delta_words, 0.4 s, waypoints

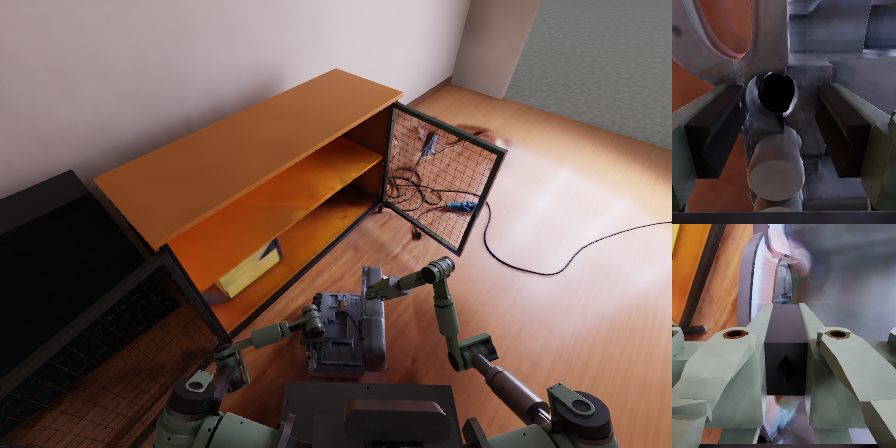R 116 1080 601, -48 84 25, 86 51 -6, 0. L -109 1355 513, 0 100 0, 100 0 -7, 43. Camera 1455, -1 74 67, 100 1 0

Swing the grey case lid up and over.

R left 9 near 1 tipright 1 L right 0 close 1
